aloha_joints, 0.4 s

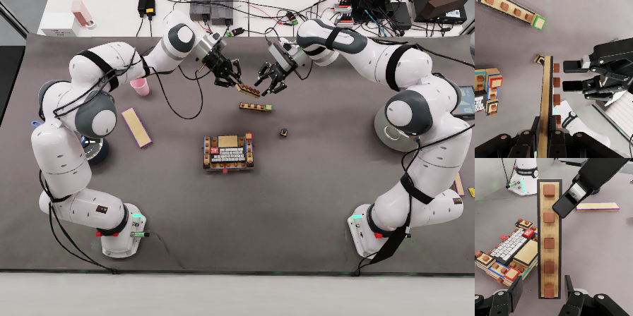R joints 6 36 24 -91 44 113 -115, 515 -56 222, -41 70 -58, 86 51 0, 54. L joints -13 29 -20 -92 -48 111 -23, 494 28 278, -40 -70 -58, 40 -71 58, 16. Camera -154 26 1214, 34 1 -94, 1 -100 -1
[-0.219, 0.513, -0.347, -1.600, -0.837, 1.940, -0.397, 0.18, 0.106, 0.627, 0.426, -1.587, 0.767, 1.966, -2.002, 0.61]

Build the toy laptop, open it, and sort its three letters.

[-0.216, 0.509, -0.349, -1.606, -0.834, 1.938, -0.396, 0.00, 0.138, 0.655, 0.425, -1.579, 0.765, 2.001, -1.984, 0.60]
